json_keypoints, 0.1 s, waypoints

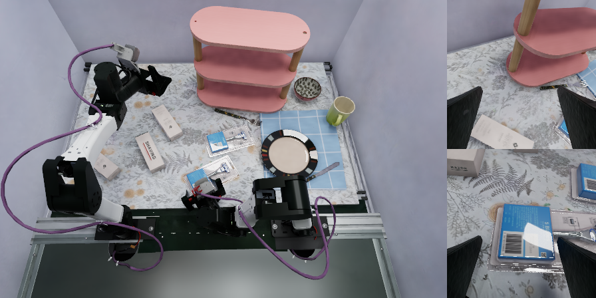R 142 51 38, 88 43 -18, 46 -89 10, 91. L 452 183 269, 82 -56 -13, -52 -82 23, 91. Camera -186 -13 970, 46 -3 -89, -2 -100 2
{"right": {"points": [36.3, -1.4, 59.7, 117.0, 99.7, 33.0, 167.4, 1.8, 43.5]}, "left": {"points": [354.3, 249.9, 284.9, 423.4, 137.1, 281.8, 481.5, 228.3, 255.8]}}

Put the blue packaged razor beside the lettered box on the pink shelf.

{"right": {"points": [36.8, -2.8, 45.0, 118.2, 98.3, 20.6, 167.7, -0.3, 27.6]}, "left": {"points": [354.4, 249.9, 285.0, 423.4, 137.1, 281.9, 481.6, 228.3, 255.9]}}
